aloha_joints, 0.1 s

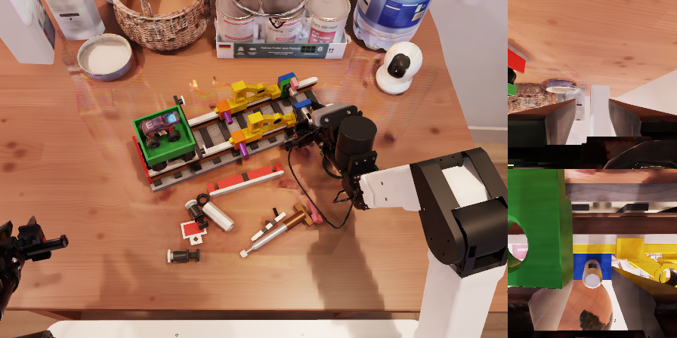R joints 15 122 53 53 -8 -4, 501 -120 71, 87 42 -27, -43 90 0, 36. L joints 12 23 26 -39 0 -1, 205 349 150, 79 20 -58, -25 97 0, 33. Camera 3 -4 784, 45 -2 -90, 2 -100 3
[0.215, 0.402, 0.459, -0.677, 0.008, -0.020, 0.39, 0.260, 2.121, 0.929, 0.920, -0.141, -0.066, 0.41]

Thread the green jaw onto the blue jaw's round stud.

[0.215, 0.402, 0.459, -0.677, 0.008, -0.020, 0.39, 0.258, 2.109, 0.915, 0.911, -0.139, -0.063, 0.27]
